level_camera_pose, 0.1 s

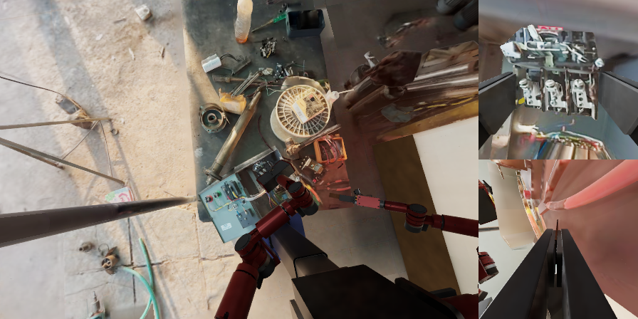R 506 975 -64, -83 54 14, 53 84 -9, 1. L 130 942 72, -25 91 32, 79 0 62, 76. Camera 1009, 0 99 13, 100 0 0
R626744234417554514553584491001 L532735268475591532579500562076

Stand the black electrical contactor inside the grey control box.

R626744234417554514553584491000 L533736267475592531578500562037
